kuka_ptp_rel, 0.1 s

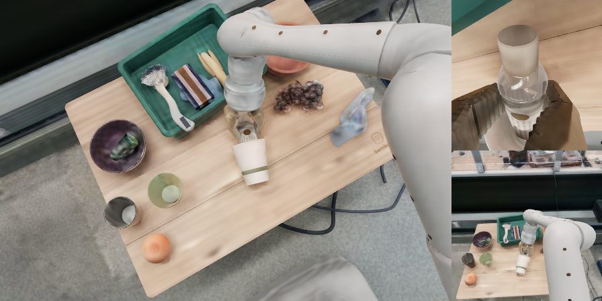R joints 6 62 30 59 -1 81 -133, 567 -33 32, -42 26 -87, -35 -93 -11, 69. Camera 361 149 860, 22 -12 -97, -46 -89 0

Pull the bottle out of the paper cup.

PTP_REL {A1 -0.08, A2 -0.09, A3 0.08, A4 0.15, A5 -0.04, A6 -0.28, A7 -0.09}
GRIP(28.5)
